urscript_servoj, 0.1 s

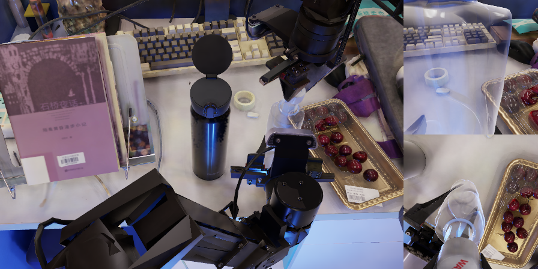R joints 19 111 119 -91 1 -7, 360 -174 199, 8 3 -100, 46 -89 1, 31. L joints -63 142 84 55 -53 1, 365 -168 68, 97 -22 -9, -22 -98 -2, 50. Camera -31 30 612, 62 -9 -78, -15 -99 0
servoj([0.3332, 1.9398, 2.0808, -1.5849, 0.0205, -0.1277]) # right
rq_move(164) # right
servoj([-1.0942, 2.4782, 1.4616, 0.9606, -0.9265, 0.0109]) # left
rq_move(110) # left

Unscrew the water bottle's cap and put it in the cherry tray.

servoj([0.3364, 1.9397, 2.0793, -1.5633, 0.0154, -0.1508]) # right
rq_move(255) # right
rq_move(227) # left
